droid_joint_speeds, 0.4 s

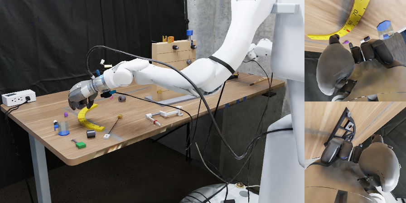R joints -72 -33 3 -116 10 -40 -27, 562 -421 118, 64 30 -71, -28 95 15, 45, tips -85 -136 224, -81 -190 225, -38 -138 130, -17 -140 127, 0 -149 119. L joints 58 34 -4 -95 36 37 -13, 568 526 59, 30 -16 -94, 47 88 0, 44, tips -59 144 220, -59 199 221, -22 149 125, -2 151 121, 15 158 110. Camera -520 1135 496, 69 -64 -32, -68 -73 0

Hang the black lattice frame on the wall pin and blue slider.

[0.34, 0.04, -0.16, 0.27, -0.10, -0.42, -0.16, 0.55, 0.000, 0.000, 0.000, 0.000, 0.000, 0.000, 0.000, 0.000, 0.000, 0.000, 0.000, 0.000, 0.000, 0.000, 0.000, 0.00, 0.00, 0.00, 0.00, 0.00, 0.00, 0.00, 0.50, 0.000, 0.000, 0.000, 0.000, 0.000, 0.000, 0.000, 0.000, 0.000, 0.000, 0.000, 0.000, 0.000, 0.000, 0.000]
